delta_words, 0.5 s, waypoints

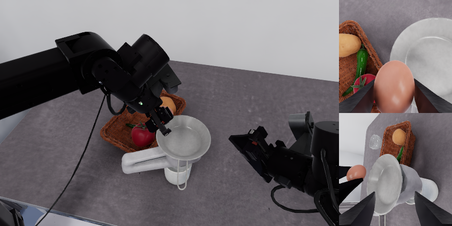R 146 384 245, -51 49 71, 60 79 -12, 46. L -21 397 342, 36 87 32, 47 12 -87, 41. Camera 631, 0 75 66, 100 0 0

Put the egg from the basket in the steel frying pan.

R left 1 up 4 tipaway 1 tipleft 1 open 1 L right 38 down 2 near 21 tipnear 2 cw 2 tipleft 3 close 6
